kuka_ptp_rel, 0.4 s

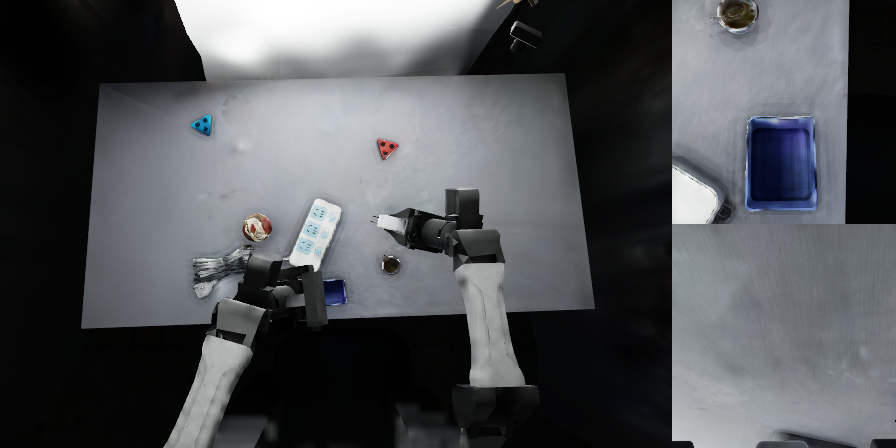R joints 1 147 136 -62 -25 107, 564 -127 78, 26 42 -87, -96 24 -16, 25. L joints -16 118 95 -52 32 62, 403 73 81, 7 -57 -82, -99 -12 0, 73. Camera 437 -7 910, 15 0 -99, -1 -100 0

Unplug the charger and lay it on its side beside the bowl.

R: PTP_REL {A1 -0.03, A2 -0.30, A3 -0.81, A4 0.59, A5 -0.06, A6 0.00}
R: GRIP(0.0)
L: GRIP(74.0)
